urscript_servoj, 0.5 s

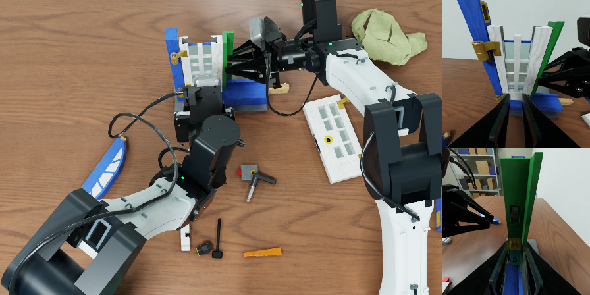R joints 13 139 102 -11 -76 -48, 481 18 141, -5 98 -18, 100 5 0, 22. L joints -38 101 42 37 -39 -15, 415 70 150, 95 7 -29, 7 -100 0, 17. Camera 34 36 901, 34 0 -94, 0 -100 0
servoj([0.2222, 2.4215, 1.7803, -0.1996, -1.3307, -0.8326]) # right
rq_move(194) # right
servoj([-0.6654, 1.7704, 0.7378, 0.6498, -0.6728, -0.2663]) # left
rq_move(208) # left

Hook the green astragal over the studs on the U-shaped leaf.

servoj([0.2227, 2.4332, 1.7858, -0.2151, -1.3283, -0.8429]) # right
rq_move(255) # right
rq_move(211) # left
